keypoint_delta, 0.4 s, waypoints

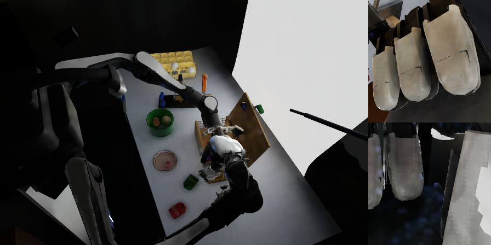R 54 749 393, -79 60 10, -17 -5 -98, 29, tips 34 100 69, 35 45 75, 22 72 5, 35 72 -11, 51 70 -24. L 162 949 516, -19 97 -13, 20 -9 -97, 32, tips 37 -100 72, 37 -42 74, 19 -71 12, 34 -70 -2, 41 -78 -26. Camera 1023, 0 80 60, 100 0 0

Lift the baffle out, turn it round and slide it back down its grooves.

R500500500501500507499499494t500500500i500500500r500500500 L500500499494503532507497469t501506498i500495498
